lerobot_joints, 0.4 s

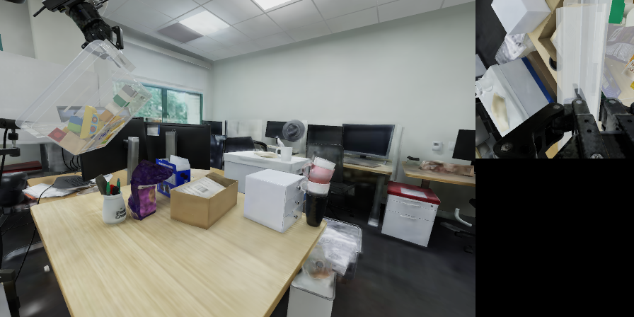R joints 20 -26 8 -113 -29 98 -19, 454 117 531, 42 -40 -82, -61 54 -58, 15. Camera 130 -592 351, 81 56 -18, 57 -82 4
{"j1.pos": 20.2, "j2.pos": -25.8, "j3.pos": 8.4, "j4.pos": -112.5, "j5.pos": -29.2, "j6.pos": 98.4, "j7.pos": -18.5, "grip.pos": 16}

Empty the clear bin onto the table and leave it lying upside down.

{"j1.pos": 11.1, "j2.pos": -29.0, "j3.pos": 7.1, "j4.pos": -109.3, "j5.pos": -33.4, "j6.pos": 86.0, "j7.pos": -9.8, "grip.pos": 0}
